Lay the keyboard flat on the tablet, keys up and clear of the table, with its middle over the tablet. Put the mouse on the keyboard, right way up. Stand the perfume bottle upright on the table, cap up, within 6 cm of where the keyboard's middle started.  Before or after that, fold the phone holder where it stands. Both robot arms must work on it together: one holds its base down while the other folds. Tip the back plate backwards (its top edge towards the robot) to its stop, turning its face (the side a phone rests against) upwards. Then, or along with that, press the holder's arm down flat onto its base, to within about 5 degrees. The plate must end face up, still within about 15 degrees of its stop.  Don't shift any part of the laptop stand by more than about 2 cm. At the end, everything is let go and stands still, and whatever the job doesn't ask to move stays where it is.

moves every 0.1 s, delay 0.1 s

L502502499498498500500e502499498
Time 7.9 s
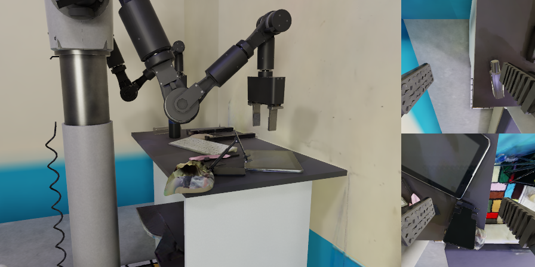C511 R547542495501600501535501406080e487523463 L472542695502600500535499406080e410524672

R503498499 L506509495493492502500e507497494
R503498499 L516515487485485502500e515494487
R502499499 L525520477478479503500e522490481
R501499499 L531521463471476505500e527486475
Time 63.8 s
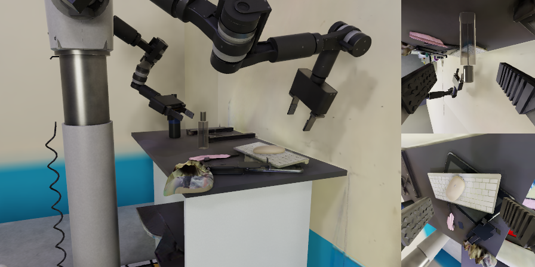C511 R577540511481588543535547419082e516488441 L487546585578542453552499586072e432483699

hold
hold
hold
hold
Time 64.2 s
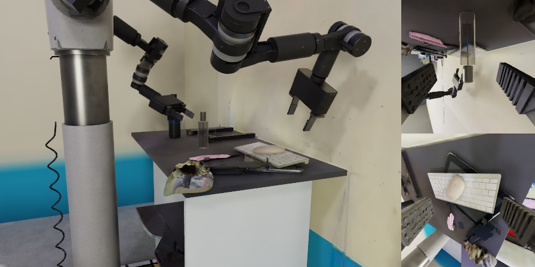C511 R577540511481588543535547419082e516488441 L487546585578542453552499586072e432483699

hold
hold
hold
hold
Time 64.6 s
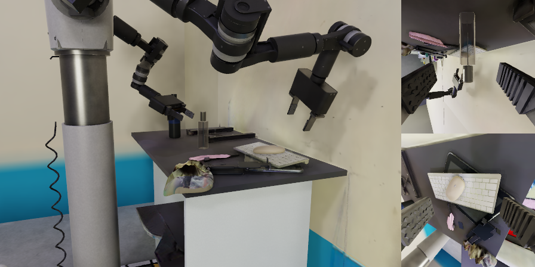C511 R577540511481588543535547419082e516488441 L487546585578542453552499586072e432483699

hold
hold
hold
hold
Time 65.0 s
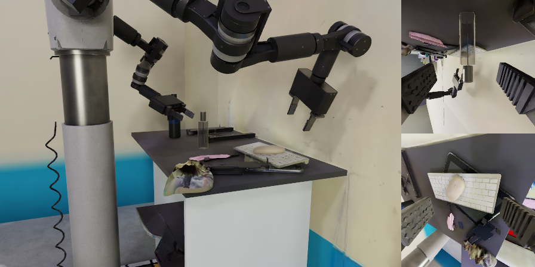C511 R577540511481588543535547419082e516488441 L487546585578542453552499586072e432483699

done
